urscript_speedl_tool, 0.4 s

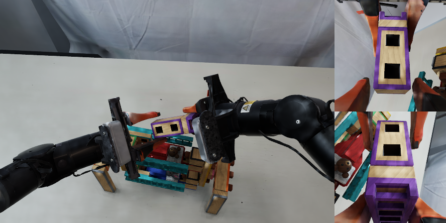R 52 457 284, -62 68 39, -23 -64 73, 31. L -22 471 272, 89 16 43, 24 65 -72, 45. Camera 758, 0 83 55, 100 0 0

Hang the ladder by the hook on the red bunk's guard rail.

speedl(in_tool([0.000, 0.000, 0.000, 0.00, 0.00, 0.00]), a=5) # right
rq_move(255) # right
speedl(in_tool([0.024, 0.001, -0.085, 0.03, 0.02, 0.05]), a=5) # left
rq_move(136) # left
